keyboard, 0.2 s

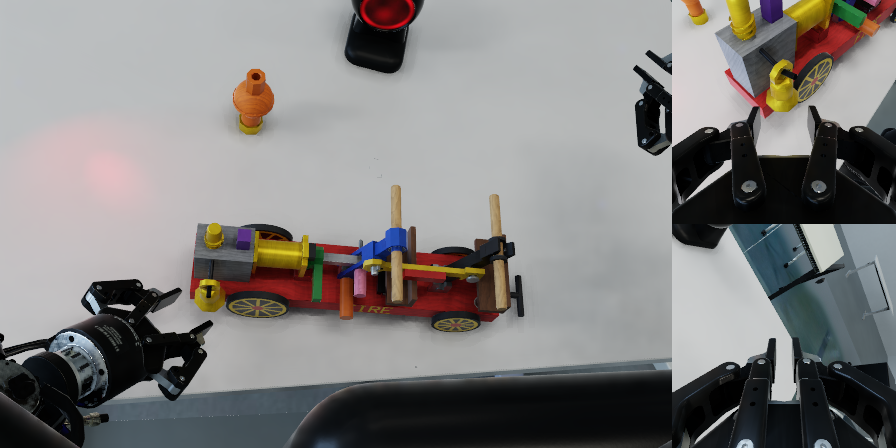R 459 641 518, -15 47 87, 43 -77 48, 17. L -27 807 262, 54 64 55, 71 1 -71, 47. Camera 883, 15 89 42, 99 -16 0

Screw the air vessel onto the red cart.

L> a7 r31 s3 i1 e2 j2
